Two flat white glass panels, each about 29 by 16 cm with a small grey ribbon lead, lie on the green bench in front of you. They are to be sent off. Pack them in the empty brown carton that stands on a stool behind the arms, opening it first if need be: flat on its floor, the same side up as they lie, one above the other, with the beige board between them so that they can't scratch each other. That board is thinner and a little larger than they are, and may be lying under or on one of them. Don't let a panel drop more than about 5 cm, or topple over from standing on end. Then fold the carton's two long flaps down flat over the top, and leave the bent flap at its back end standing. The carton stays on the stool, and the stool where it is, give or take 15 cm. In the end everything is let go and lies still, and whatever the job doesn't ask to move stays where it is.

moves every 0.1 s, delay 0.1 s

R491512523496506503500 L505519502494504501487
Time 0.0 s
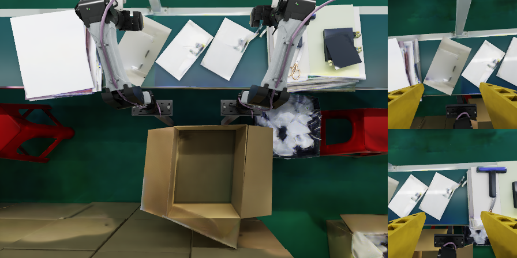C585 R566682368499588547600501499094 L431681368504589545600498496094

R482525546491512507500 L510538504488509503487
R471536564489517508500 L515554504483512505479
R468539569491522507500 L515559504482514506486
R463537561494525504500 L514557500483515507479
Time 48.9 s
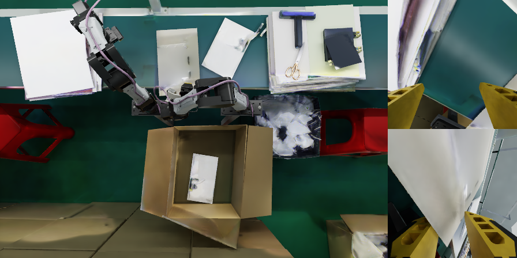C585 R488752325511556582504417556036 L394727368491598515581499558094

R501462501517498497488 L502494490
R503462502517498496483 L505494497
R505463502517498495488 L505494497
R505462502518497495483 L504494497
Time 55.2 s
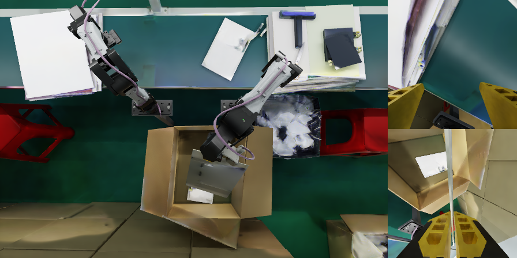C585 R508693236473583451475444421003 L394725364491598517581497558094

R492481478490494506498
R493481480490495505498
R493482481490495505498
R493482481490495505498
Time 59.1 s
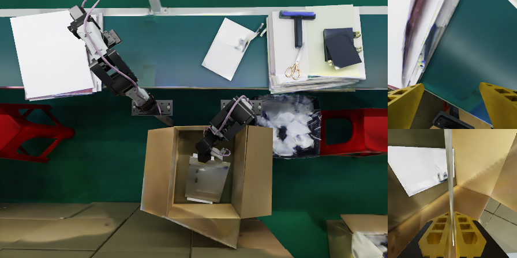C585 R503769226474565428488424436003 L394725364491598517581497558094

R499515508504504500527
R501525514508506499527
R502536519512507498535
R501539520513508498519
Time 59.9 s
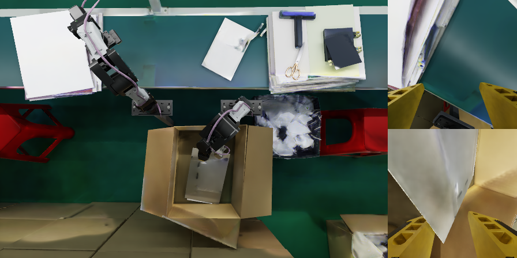C585 R504787235473577443479437425052 L394725364491598517581497558094

R496539512511505500508
R498540512512505499506
R497539511513505499506
R499540511515506497500
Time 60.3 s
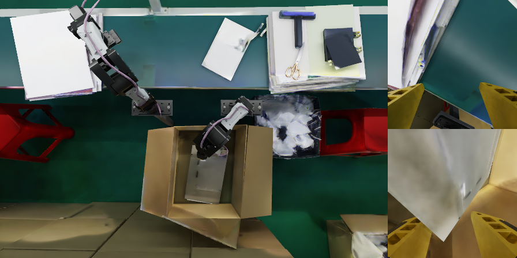C585 R503799238472583452475446420062 L394725364491598517581497558094

R501542513517506496505
R504542514518506494500
R506541516517504494500
R508540517517503493500
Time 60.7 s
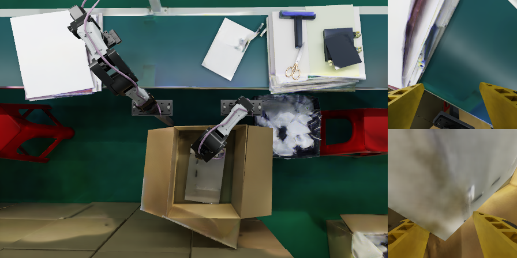C585 R502810240472590466471458414068 L394725364491598517581497558094

R509532520516502493500
R511525524517501493500
R513516527516501493500
R514511530517501493500
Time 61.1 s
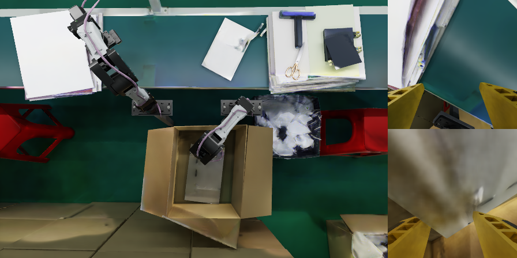C585 R501817242475594476468469411068 L394725364491598517581497558094

R513485525514500494500
R509459518511500496500
R505430506506502498500
R504417499504504498500
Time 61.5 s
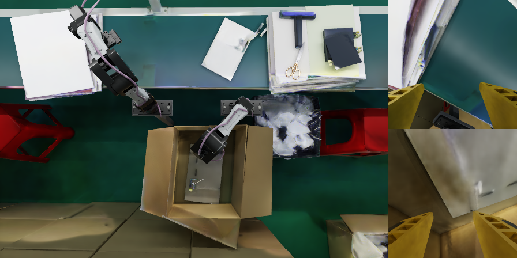C585 R504811247479597485466478409068 L394725364491598517581497558094

R511408496503509495500
R522404500504514490500
R531402505505517486500
R534402507506519484500
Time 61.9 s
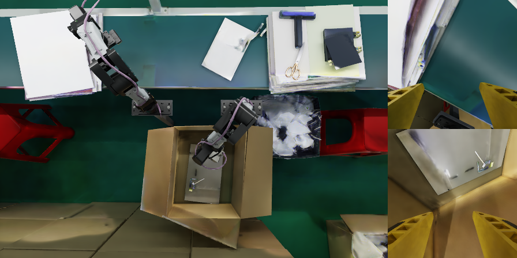C585 R502776238474594478460469414068 L394725364491598517581497558094

R535402508506520482500
R536403509506521481500
R532439516508516483500
R528476521510511486500
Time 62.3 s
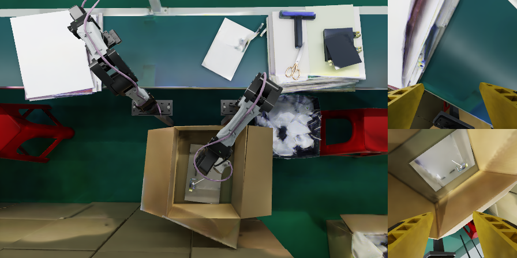C585 R505740232477594474445466424068 L394725364491598517581497558094

R524506525512506488500
R518510520510503491500
R511507512506501494500
R508505508505501496500
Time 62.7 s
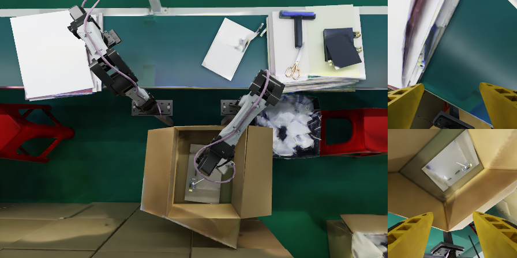C585 R510736236483597481437475426068 L394725364491598517581497558094

R506504505504500497500
R504504503502500498500
R501502500
hold
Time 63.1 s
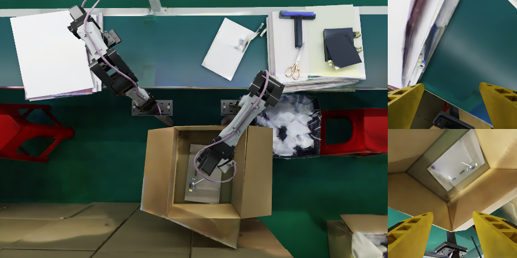C585 R512737238486598485436480426068 L394725364491598517581497558094

hold
R486496513499516498500
R473493528498533497500
R463490541497547496505
R462486547496553497505
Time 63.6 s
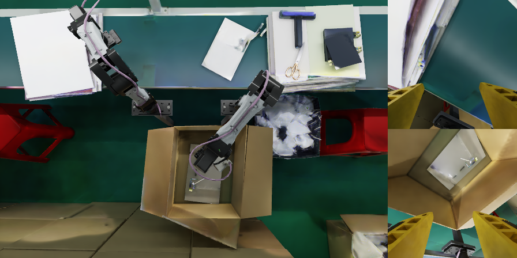C585 R507738243486598487423482439069 L394725364491598517581497558094

R466482547495554498506
R469479547494555500500
R473477549493555501506
R476477550494556501500
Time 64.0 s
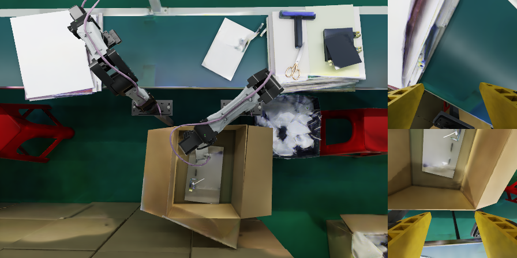C585 R497736259486599494402486490076 L394725364491598517581497558094

R481478552494556501506
R484478552494556501500
R490479553494556502505
R493478553494556502500
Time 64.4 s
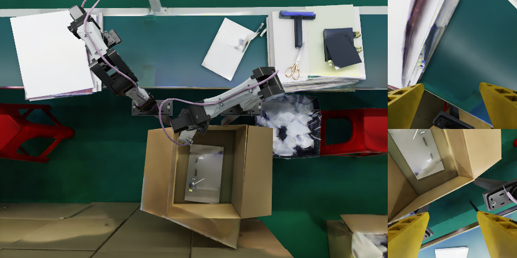C585 R492733277486599498412489547083 L394725364491598517581497558094

R497478552495555503505
R499479552495555503500
R503479552495555504506
R506480552496556504500
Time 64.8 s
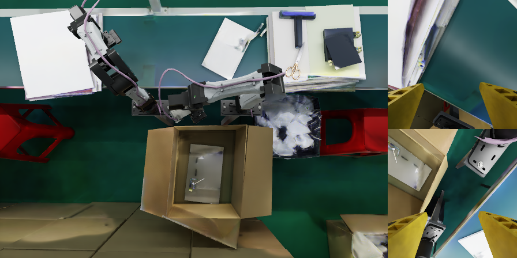C585 R492729294488599502453492588089 L394725364491598517581497558094

R504481558497556505500
R500482564498556505500
R494486577500556506500
R488490586501554506500
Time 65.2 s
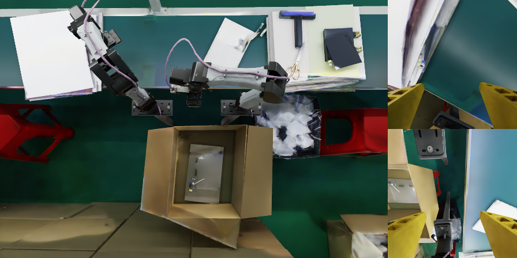C585 R494726313489599506510495599092 L394725364491598517581497558094

R493497595502552505500
R498500602504551505500
R511501604507549505500
R519501605508547505500
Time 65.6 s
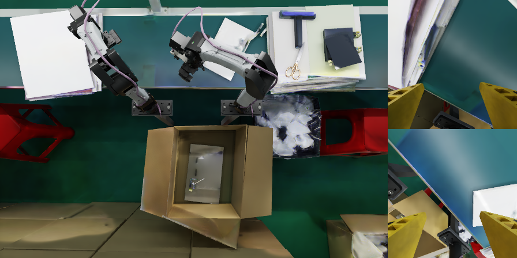C585 R494727342494599508563497578092 L394725364491598517581497558094

R533503602509545504500
R542504601509544503500
R554506594509543502500
R561507590510542501500
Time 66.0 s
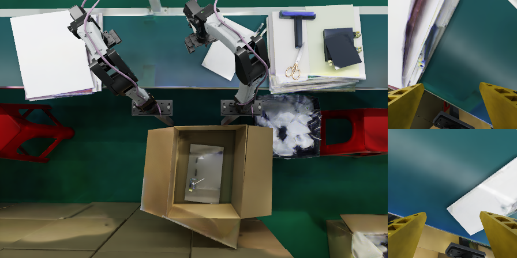C585 R506731372497599512593498538092 L394725364491598517581497558094

R571509582510541500500
R577510577510540499500
R580510568509537498500
R581510560509535498500
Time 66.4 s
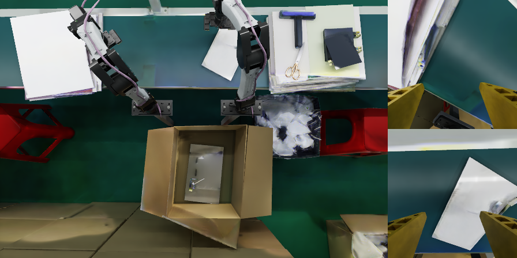C585 R528737395503599515600498494092 L394725364491598517581497558094

R572508547509529497500
R563506538508525497500
R548506529507518497500
R539507525507514496500
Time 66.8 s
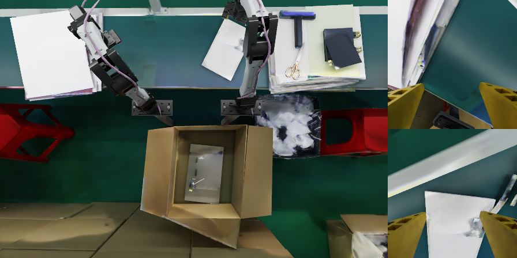C585 R550742406507599515593499463092 L394725364491598517581497558094

R526516519506509496500
R517524516506505496500
R513520513505503496500
R512513509504503496500
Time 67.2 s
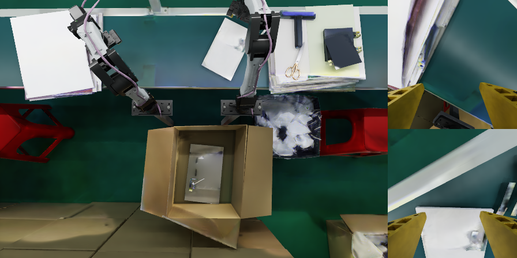C585 R554748409508598517590500456092 L394725364491598517581497558094

R512504511505503496500
R512499510505502496500
R512499508504502496500
R512499506503502496500
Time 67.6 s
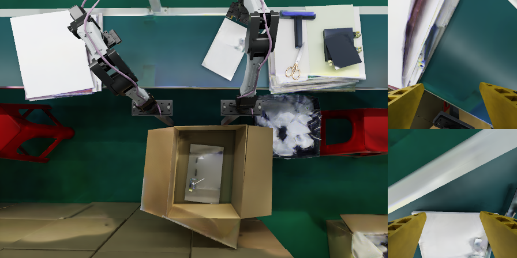C585 R554750410509598518590500456092 L394725364491598517581497558094

R511500505502502496500
R508500503501501497500
R504500502
hold
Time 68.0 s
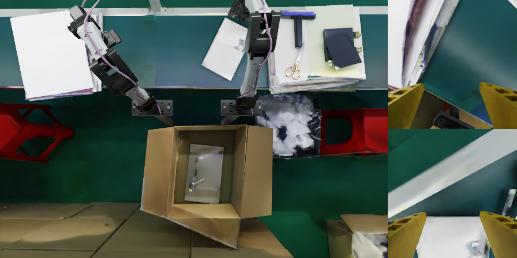C585 R557750412512597520589499454092 L394725364491598517581497558094

hold
hold
hold
hold
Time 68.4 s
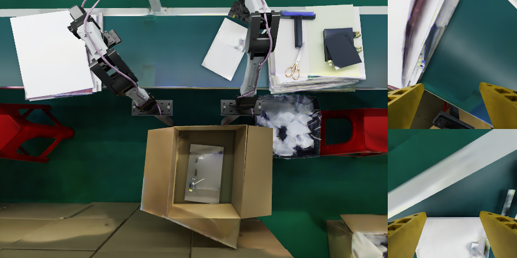C585 R558750412513597520589498454092 L394725364491598517581497558094

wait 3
R494506502
R490515504
R489519503
R491520500
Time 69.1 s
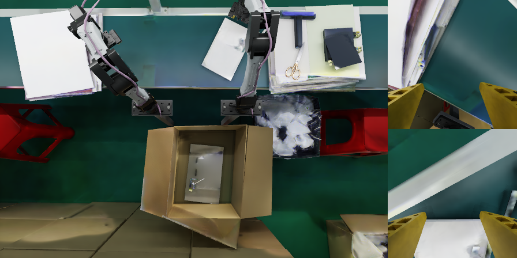C585 R557752412513597519589498454092 L394725364491598517581497558094

R488514491
R486509484
R485507472500504500500
R483507461499506500500
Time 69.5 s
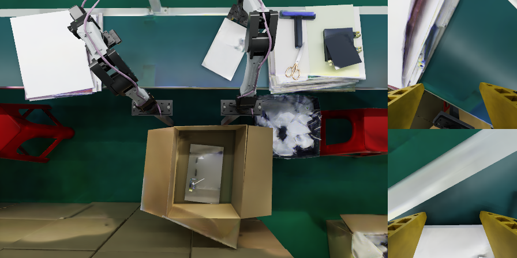C585 R557755412513597523588499453092 L394725364491598517581497558094

R481507452497507501500
R481507447495509502500
R481507446494510502500
R480507445494511503500
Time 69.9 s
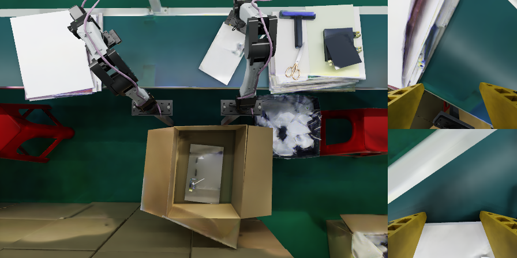C585 R554755403517595525585499447092 L394725364491598517581497558094

R479507445494511503500
R479507444493511503500
R478507445493511503500
R478507444494512504500
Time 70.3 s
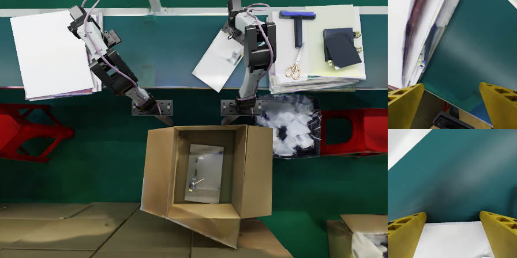C585 R550755392520595524579499439092 L394725364491598517581497558094

R477506443493512504500
R477506443493512504500
R476506445493512504500 L516503510
R476506445494513504500 L531506520499500500500
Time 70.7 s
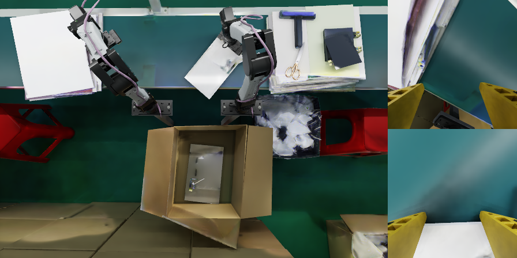C585 R544755381522595523573499432092 L394725364491598517581497558094

R477506446494513504500 L545509526
R478506448493513504500 L550511526498497499500
R480506452493512504500 L548514520497494500500
R481506455493511504500 L547516516496493500500
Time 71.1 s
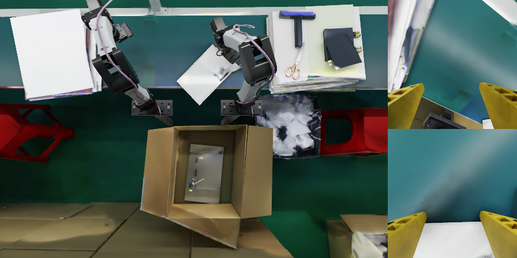C585 R537755371524595521567500426092 L409725373493598518584496554094

R482505456494511504500 L548516513497493501500
R482505457494511504500 L548516510497493502500
R488506464494509504500 L549516506498493502500
R493505471494507504500 L549517504498493503500
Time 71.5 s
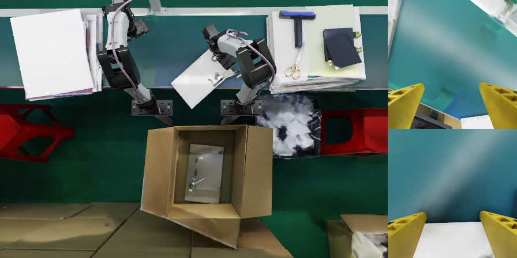C585 R532755364525595520562500422092 L427727379493598518584497554094

R497505477494505504500 L549517500499492503500
R497505478493504504500 L549517498499492503500
R497505478493503504500 L547517495500493503500
R497505479493502504500 L544516493500493503500
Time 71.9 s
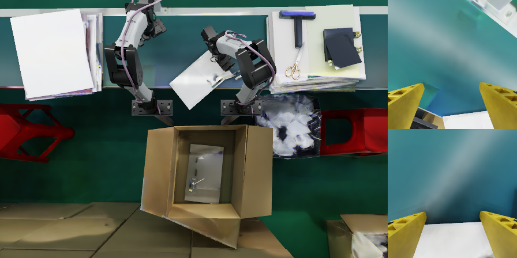C585 R532755362525595519559500419092 L446730380492598519584497554094

R502499483494501503500 L537515491500493504500
R506493490494500503500 L531514491500493504500
R509482494496500501500 L521513492500493504500
R510471498 L514512492500494504500
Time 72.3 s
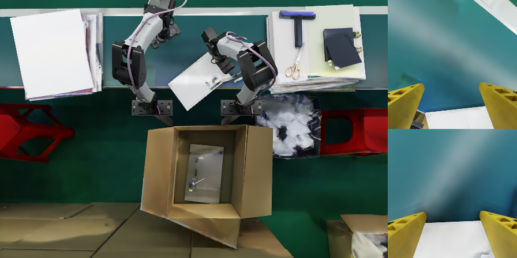C585 R531755358522597513558498418092 L461732378491597521584496555094

R508458499 L504511494499495504500
R507449502504498498500 L498510495498496504500
R506460505504498498500 L495510496498497504500
R507475505503498497500 L494510496498498504500
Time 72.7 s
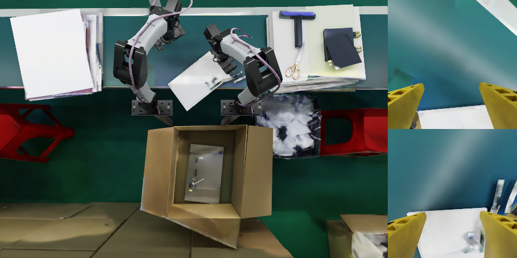C585 R532746355519598510557498418092 L464732378491597522582495557094

R508487505502498496500 L494510496497498504500
R507490508503498496500 L495509496497498505500
R505490511504498497500 L496507496498499504500
R504490512505498497500 L497504497498500503500
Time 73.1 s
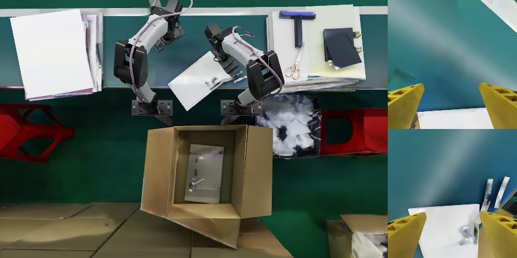C585 R533743353520598508557495418092 L463734378489597521581497559094

R504491512505498497500 L498502498
R505493510505499497500
R505495507504499497500
R503497505503500498500
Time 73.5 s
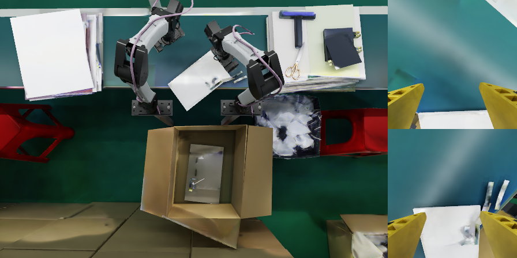C585 R533742355521597511558497419092 L463735377487597521581498559094

R501497504
R500498503
hold
hold
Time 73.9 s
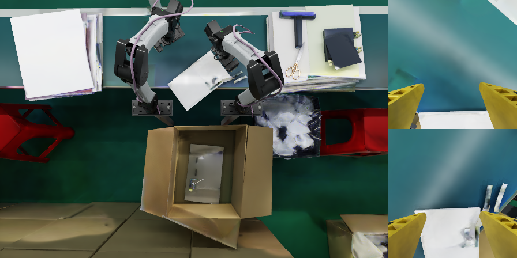C585 R534741356523597513558497419092 L463735377487597520581499559094

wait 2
R489501493500485498500
R479502486499470494500
R473503479499458491494
R474507474498452488494
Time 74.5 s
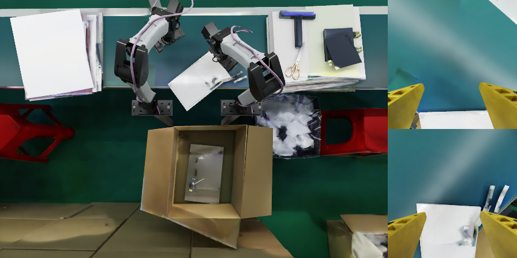C585 R530740354522596518571497429091 L463735377487597520581499559094

R479508473499451486492
R481507474500451485495
R481506474501451485493
R483506474501451484495
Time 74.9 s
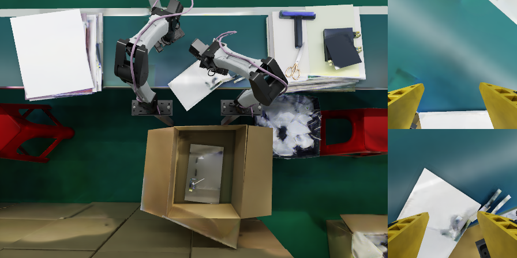C585 R521741346521593529595487473081 L463735377487597520581499559094

R485506474502451484492
R486506474503451483495
R488506474504451483493
R488506474505451483495
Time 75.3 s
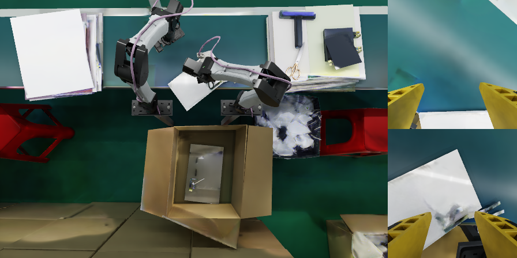C585 R515741337516590541594474523072 L463735377487597520581499559094

R490506474506451483492
R490506474507451483495
R491505474508452482493
R492505474509452482495
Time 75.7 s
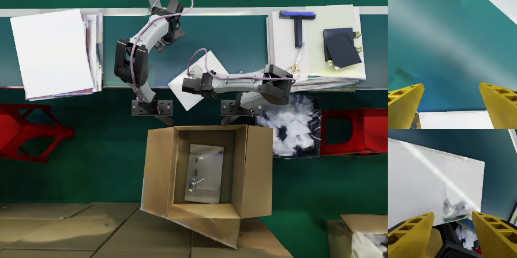C585 R511742328504586551566459563064 L463735377487597520581499559094

R494505474510452482492
R496505474511453483495
R497505475513454483493
R497505476514455484495
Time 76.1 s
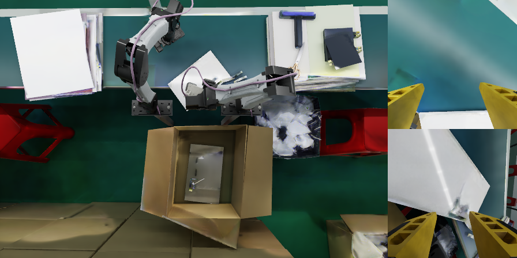C585 R507742319489581558520445581055 L463735377487597520581499559094

R498505479513460486494
R499505482512465487500
R500504486511472490500
R501505489510477491500
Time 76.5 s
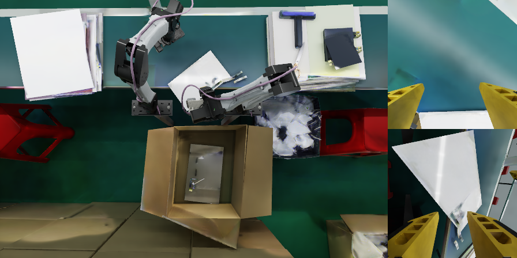C585 R506742312474576559480436574048 L463735377487597520581499559094

R502505494507485494500
R503505498504492496500
R503505500502496497500
R503506500502497498500
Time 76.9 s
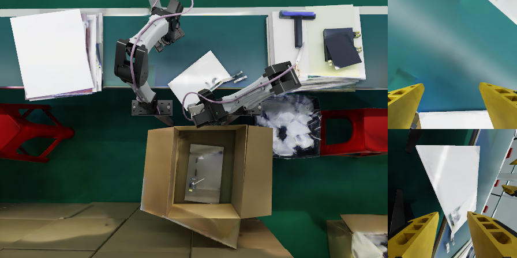C585 R505741310469574560467433566048 L463735377487597520581499559094

R503506500501498498500
R504507500
R503505499
R502504499
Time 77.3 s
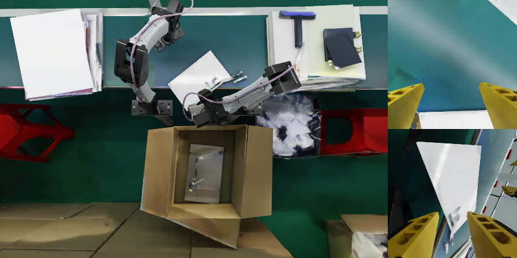C585 R506742310469574560465433565048 L463735377487597520581499559094

R500502499
hold
hold
hold
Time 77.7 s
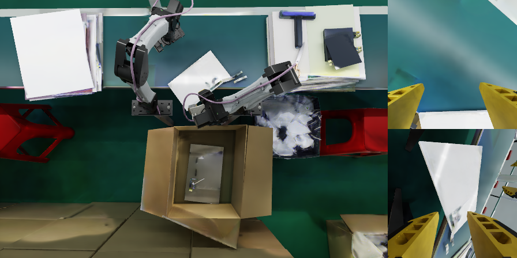C585 R506743310469574560465433565048 L463735377487597520581499559094

R501513500503500501500
R501524501506500503500
R499530503511500506500
R494526505513501510500
R485513509518502518500
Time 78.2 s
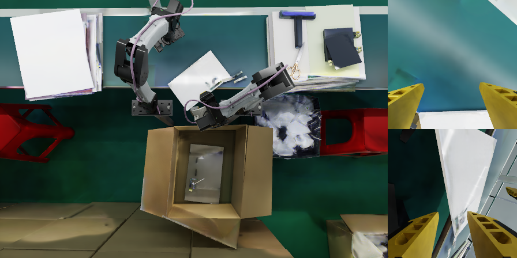C585 R508751311470569565460428557048 L463735377487597520581499559094

R480503514522502523500
R477495519525501526500
R476491523527501527500
R479482516520500521483
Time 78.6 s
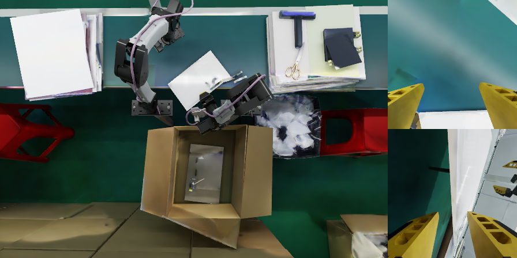C585 R506756315461548578469413538048 L463735377487597520581499559094

R482474508512501515483
R484467501506500511475
R489468501504501506483
R493468503505501502476
